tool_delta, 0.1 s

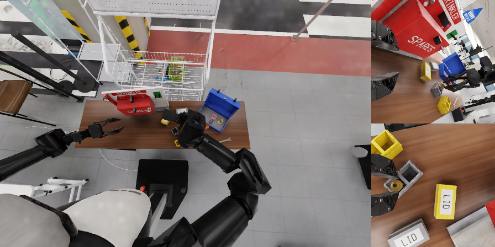R -37 747 171, -24 97 8, 30 0 95, 25. L -398 705 186, 89 26 37, 24 41 -88, 43. Camera 854, 0 97 26, 100 0 0

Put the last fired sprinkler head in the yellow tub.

R501499490500500500501 L500500500500500500501
